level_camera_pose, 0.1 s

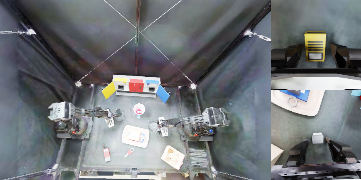R 212 1124 175, -25 97 -4, -14 0 99, 64. L -213 1122 240, 0 100 0, -39 0 92, 63. Camera 1139, 1 90 44, 100 -1 0
R553781294475597496486500599064 L447780310500600500461500592063

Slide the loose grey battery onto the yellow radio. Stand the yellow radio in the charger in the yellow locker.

R553781294475597496486500599024 L447780310500600500461500592023
